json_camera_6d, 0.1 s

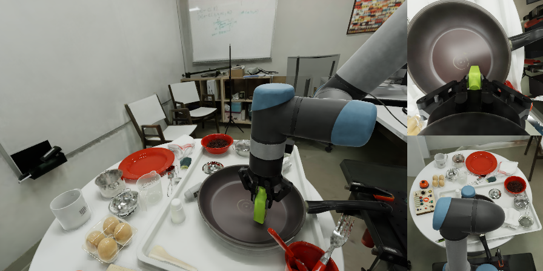R 157 174 472, 8 89 45, 82 20 -54, 25. Camera 473, -8 -89 -44
{"arm": {"position": [0.157, 0.174, 0.472], "rotation": [0.574, -0.405, 0.711, 0.815, 0.203, -0.543], "gripper": 0.025}}

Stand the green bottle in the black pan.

{"arm": {"position": [0.158, 0.180, 0.474], "rotation": [0.574, -0.406, 0.711, 0.815, 0.196, -0.546], "gripper": 0.064}}
